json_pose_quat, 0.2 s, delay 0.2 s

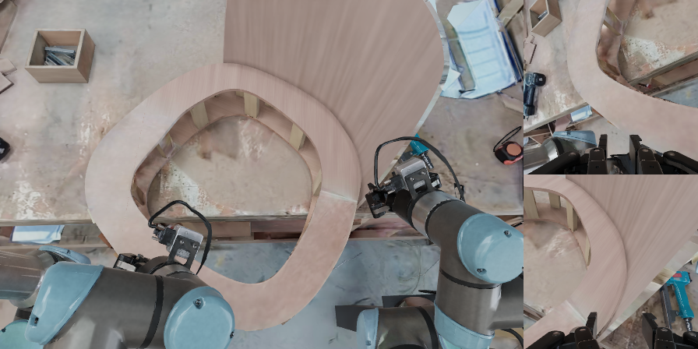R 302 -297 324, 57 6 -82, 38 -91 19, 51. L 150 179 346, 30 45 -84, -27 -80 -53, 27. Camera 80 -16 999, 34 -3 -94, -3 -100 2
{"right": {"position": [0.302, -0.297, 0.324], "rotation": [0.035, 0.929, 0.213, 0.299], "gripper": 0.051}, "left": {"position": [0.150, 0.179, 0.346], "rotation": [0.261, -0.942, 0.177, -0.113], "gripper": 0.027}}

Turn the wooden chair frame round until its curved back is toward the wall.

{"right": {"position": [0.250, -0.282, 0.246], "rotation": [0.030, 0.922, 0.360, 0.141], "gripper": 0.023}, "left": {"position": [0.062, 0.072, 0.295], "rotation": [0.147, -0.983, 0.090, -0.064], "gripper": 0.011}}
